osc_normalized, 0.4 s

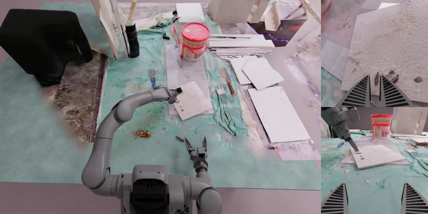R 344 -256 68, 93 3 -37, 4 -100 3, 119. L 692 -123 40, 50 -24 -83, -81 -47 -35, 21. Camera -88 -44 1187, 52 2 -86, 3 -100 -1

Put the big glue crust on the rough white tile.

[0.124, 0.257, 0.018, -0.166, 0.114, 0.324, -0.97, -0.088, 0.245, 0.140, 0.025, 0.044, 0.052, 0.62]
